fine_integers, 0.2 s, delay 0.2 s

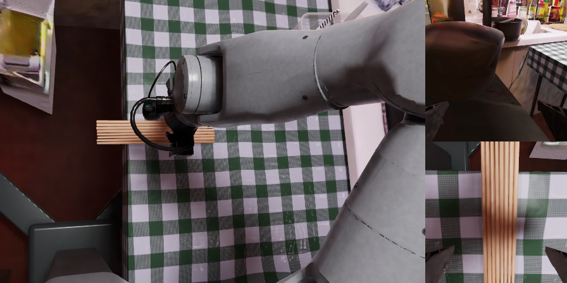R 300 -172 81, -1 0 -100, 100 -2 -1, 81. L 244 398 178, 88 -37 -30, -38 -92 3, 83. Camera 150 14 857, 14 -32 -94, -6 -95 31
29991,-17167,8141,-22353,-22004,66,8122,24435,39764,17825,23109,-4292,16769,8260

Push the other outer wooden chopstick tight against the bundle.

29942,-17250,8454,-22353,-22027,78,8218,24435,39763,17825,23109,-4292,16769,8260
